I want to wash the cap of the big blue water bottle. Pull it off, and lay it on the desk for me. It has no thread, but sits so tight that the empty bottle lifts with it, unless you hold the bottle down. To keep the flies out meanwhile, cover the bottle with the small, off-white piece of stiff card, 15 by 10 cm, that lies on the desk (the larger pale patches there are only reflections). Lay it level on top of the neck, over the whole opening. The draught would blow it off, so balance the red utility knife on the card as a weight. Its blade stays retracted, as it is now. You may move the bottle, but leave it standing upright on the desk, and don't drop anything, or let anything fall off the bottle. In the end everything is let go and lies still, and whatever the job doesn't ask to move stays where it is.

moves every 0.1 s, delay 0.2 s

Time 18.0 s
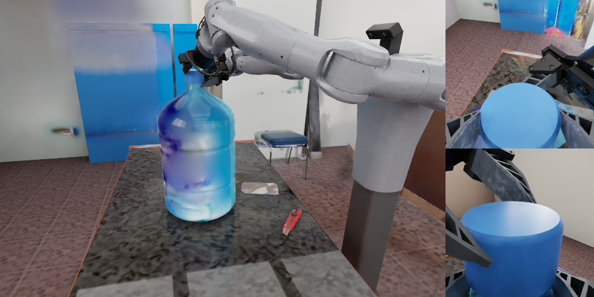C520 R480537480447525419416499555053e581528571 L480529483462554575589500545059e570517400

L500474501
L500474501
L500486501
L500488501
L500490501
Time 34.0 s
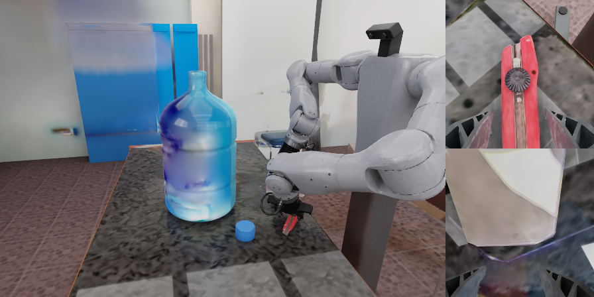C520 R555634513457590500485493401039e595538579 L562647456525587543587500450031e592560374

R504502505486506504500 L500500500500500500470
R505502505485506504500 L500500500500500500470
R506502506485506504500 L500492503
R508503508486506504500 L501484505
R512503509486506504500 L500478508
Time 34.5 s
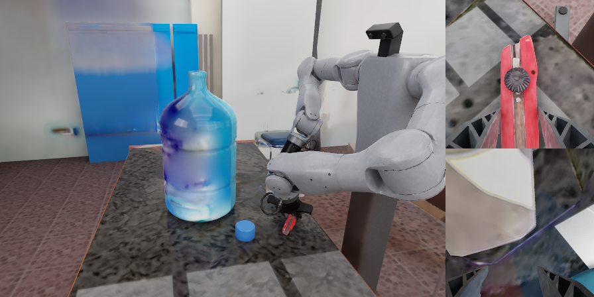C520 R556634512448583479478463409038e608534584 L562647456525587543587499450031e592559374

R515503510486506503500 L500478508
R519503512486506503500 L500480512501499500490
R520502513486506504500 L500482515
R525504515486507503500 L501487519501498501490
R527504515486506503500 L501491522501496501490
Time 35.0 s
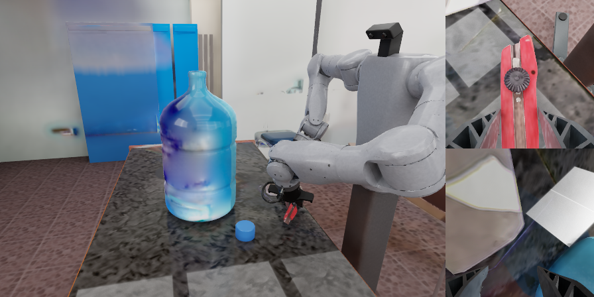C520 R562633514438568462476437426038e619530587 L563637460525587543588499452031e591557374

R531503515487505503500 L502496524501496500490
R532503516488505503500 L503499525501496500490
R532503515487505503500 L504500524500496500490
R532504513487504502500 L504500524500496500490
R533505511488504502500 L503500525501496500490e499514513
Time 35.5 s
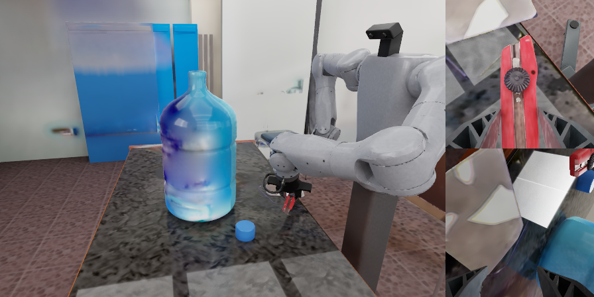C520 R575632521428550453476418449038e620531587 L563636471520587545592500460031e589560378

R532505511487504503500 L504500525501496499490e500515513
R532512508486502503500 L504501524501496499490
R530519506487502503500 L502501524501496500490
R526526501488501502500 L502500524501495500490
R521530500488501501500 L503500524501495500490
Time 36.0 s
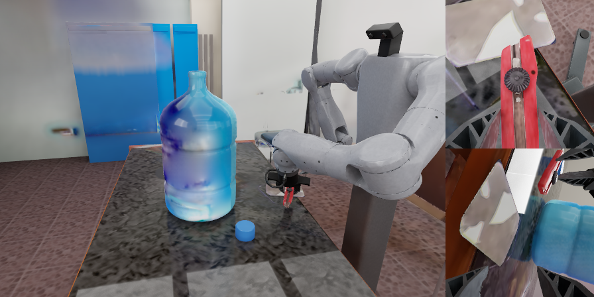C520 R588634528419531450481406472038e612544583 L564637482516587546595500468031e588565385

R514530501489502502500 L504500524501496500490
R512529503491503503500e544532492 L504500524501496500490
R503521498494503503500 L503500524501496500490
R494512492496502503500 L503501524501496499490
R484503487495501505500 L503501524501496499490
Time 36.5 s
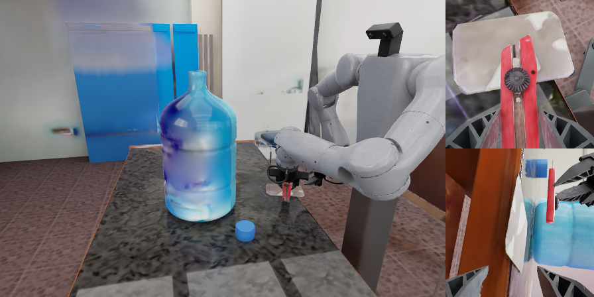C520 R591647528417517447486401490038e619562578 L565638493511587548597500477031e587570392

R481500486496500505500 L503500524500495500490
R483500488497500505500 L503500522500496500490
R484500490497500505500e507509495 L504499520501497500490
R486500491497500504500e509507496 L502500515501497500490
R494501497 L502499510
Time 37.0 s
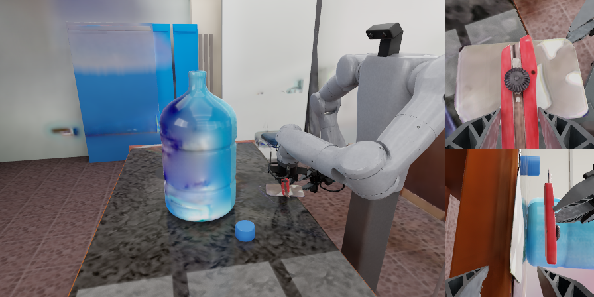C520 R583647522416506446495400496038e622568575 L565638503507587549599500485031e587574399

R496501497499501501500 L501499507
R495501496 L501499508501499500490
R494500495499500502500 L501499508501498500490
R494500496e510503498 L502500507
R494499496498500502500e512503498 L501499507
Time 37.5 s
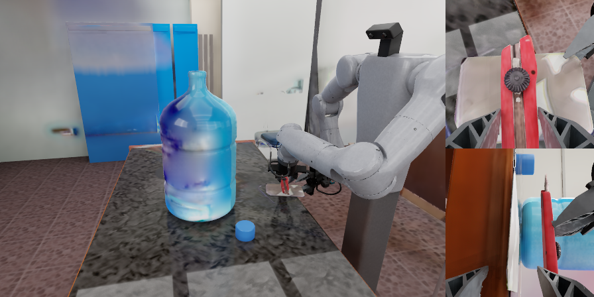C520 R580648520415503447498400498038e624570573 L566639507506587549599500487031e588576403

R497501500 L501499506500499499490
R497501498 L501499506
R497500498 L501499506
R497499498 L501499504
R498500499e506502498 L500499502
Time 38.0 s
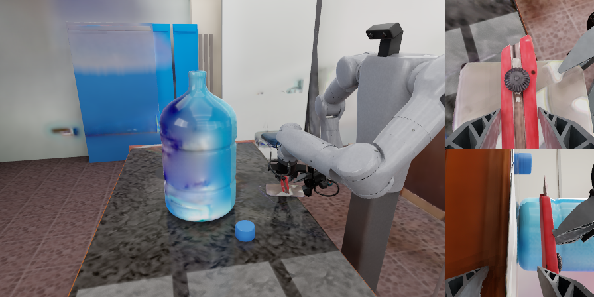C520 R578647519415501447499400499038e626571573 L566639509506587549599499489031e588576404

Re506502498
hold
hold
hold
hold
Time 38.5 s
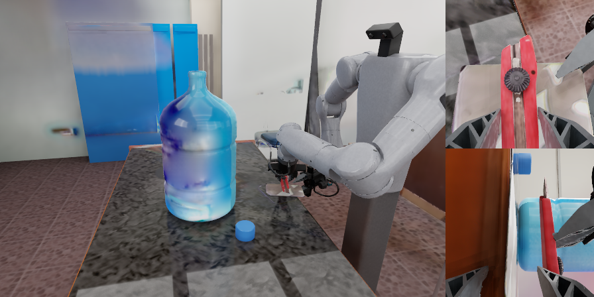C520 R577647518415501447499400500038e627571573 L566639509506587549599499489031e588577405

R500500500500501501462 L501506502
R501500500500500501462 L501511504
R501500500500500500477 L503510503
L503509502
Re509500500 L502509502
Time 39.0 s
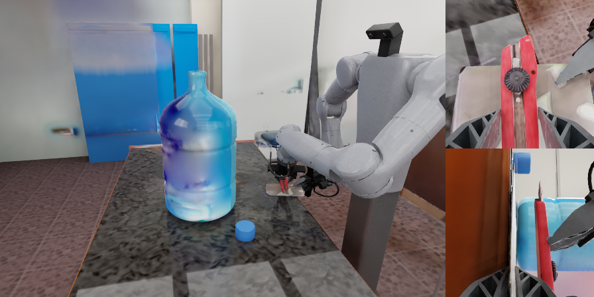C520 R577647518415500447500400500002e628571572 L566641511506586550599499489031e588577406

Re511500500 L503509501
L502507501
L502507501
L502507500
L502505500
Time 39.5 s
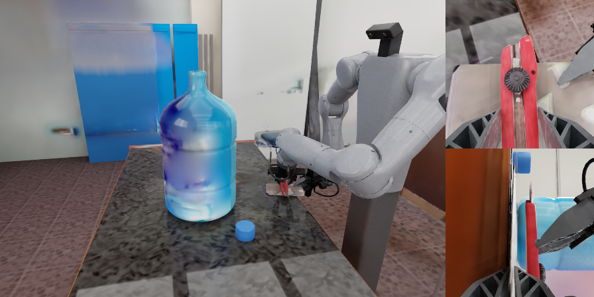C520 R577647519415500447500400500002e630571572 L566644512506586550599499489031e589578407

Re511500499 L502505499
Re511500499 L502506500
L502506499
L501503499
L501502499
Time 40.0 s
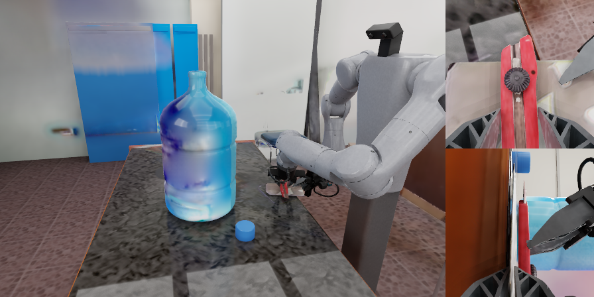C520 R578647518415500447500400500002e632571572 L566646512506586550599499489031e589579408

L501502499
L501502499
L501502499
hold
hold
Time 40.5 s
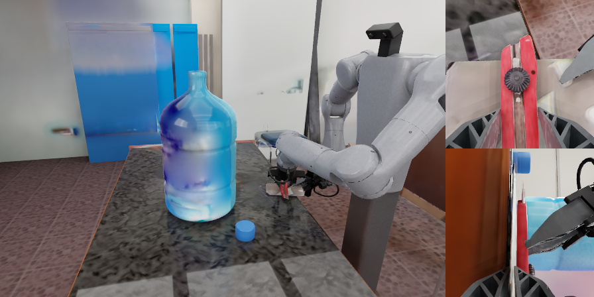C520 R577647519415500447500400500002e632571572 L566646512506586550599499489031e589579408

hold
L501500500500500500520
L501500500500499500520
L500485495500499500517
L499470491
L493459480502499501500
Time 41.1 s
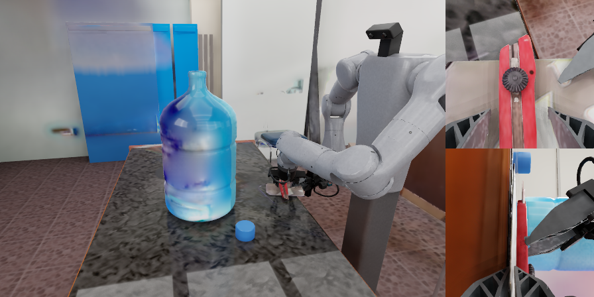C520 R577647519415500447500400499002e632571572 L568645511507587549599499489050e590578405

L492456470504499501500
L489461459505497501500
L490465455506496501500
L490468453507496501500
L490468453507497500500
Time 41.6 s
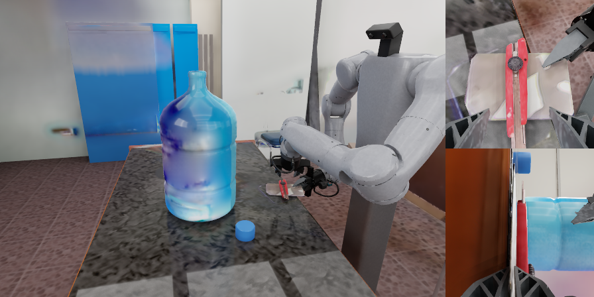C520 R577647519415500447500400499002e632571572 L565626495505583555600499492050e592572389

L491469452506496500500
L490469453506496501500
L492473459505497501500
L492478464504497500500
L495487481503498500500
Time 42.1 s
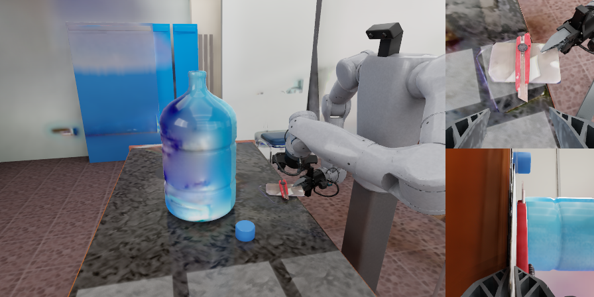C520 R577647519415500447500400499002e632571572 L561610472503576565600500496050e602564369

L497496493
hold
hold
L499498501
L499498501
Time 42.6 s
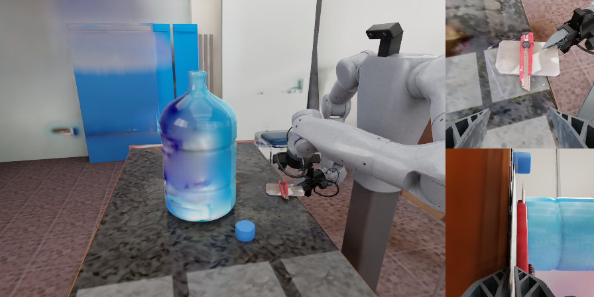C520 R577647519415500447500400499002e632570573 L560607467502574567600500498050e607561364

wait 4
R497485500
R494470501
R488458506
R485452508500498500499
R482450510500497500499
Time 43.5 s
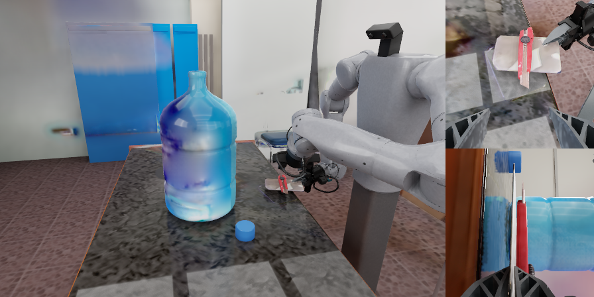C520 R575637518415500447500400500002e629562577 L560607468502574567600500498050e607561364

R480451511502497500499
R480451510502496500499
R480451510501496500499
R479451509501496500499
R479450509502496500499
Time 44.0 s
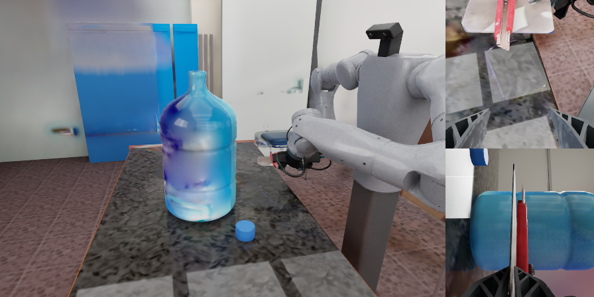C520 R565612522418499443500400501002e619538585 L560607468502574567600500498050e607561364

R478449509502496500499
R478449508501496501499
R477450506502497501499
R477450505502497501499
R476449503502496501499e509448483
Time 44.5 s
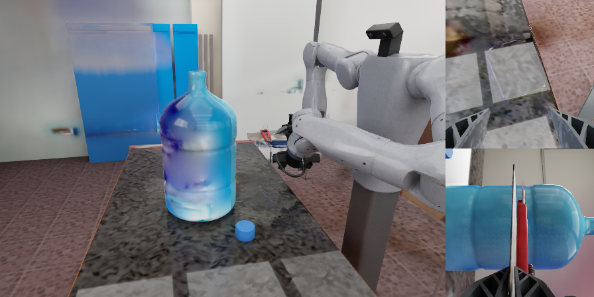C520 R554587526421500439499400501002e611511583 L560607468502574567600500498050e607561364

R475450501502496501499e519453483
R473447500501498503499
R472449498501498502499
R473451494502498501499
R473452492502498501499e523473483
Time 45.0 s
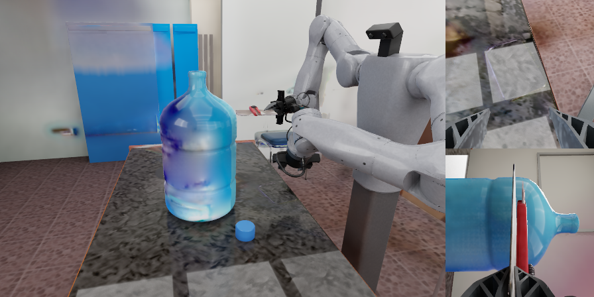C520 R542562526425500434499400502002e614489574 L560607468502574567600500498050e607561364

R472453488502497502499e524480487
R470450487501498503499
R471453486
R471455485502498502499
R471456484501497502499
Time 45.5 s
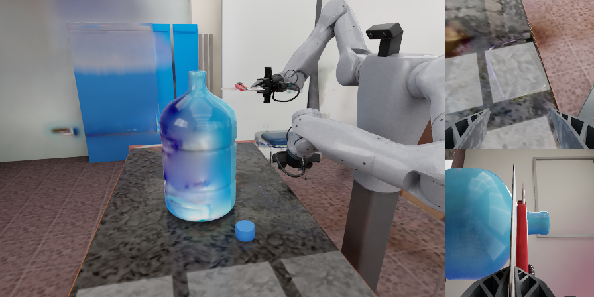C520 R528542521426500432499400501002e621478567 L560607468502574567600500498050e607561364

R471456484e503492491
R475463486e501494493
R479466488501498501499
R488482494
R495495499
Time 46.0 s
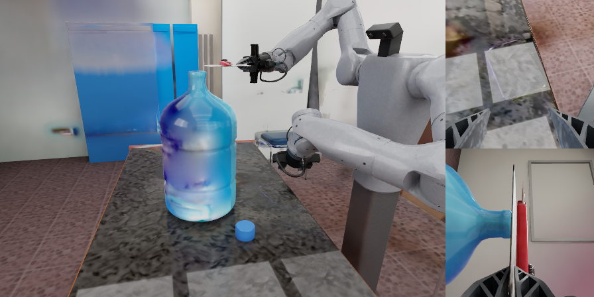C520 R515521513429499430500400501002e622473562 L560607468502574567600500498050e607561364

hold
hold
hold
hold
hold
hold
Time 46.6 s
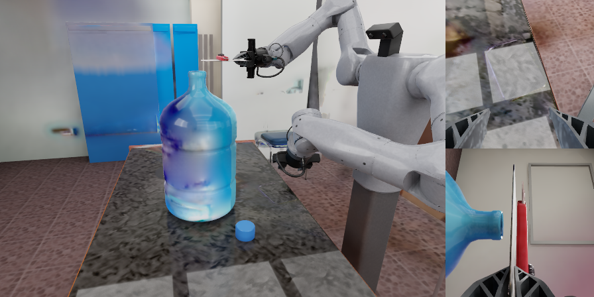C520 R513518512429500429500400500002e620472560 L560607468502574567600500498050e607561364

hold
R492501492
R484502483
R480505478
R480506478
R480506477
R479506477
